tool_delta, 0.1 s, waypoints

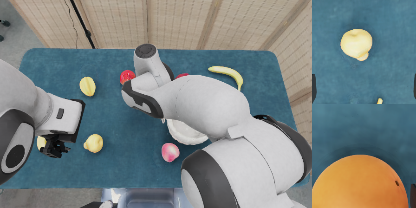R -21 810 371, 1 100 0, 28 0 -96, 85. L -235 524 112, 0 100 -2, -10 -2 -99, 85. Camera 840, 2 93 36, 100 -2 0

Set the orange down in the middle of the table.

R500500500500500500460
